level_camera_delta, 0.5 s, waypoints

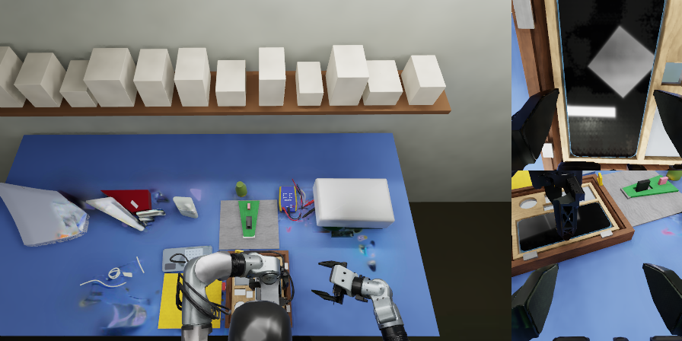R 177 1001 170, -81 50 29, 34 1 94, 75. L 30 1061 152, 0 99 -15, -100 0 -1, 81. Camera 1095, -1 89 46, 100 1 0

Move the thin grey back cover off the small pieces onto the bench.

R500500500500500500501 L500454501499500500501
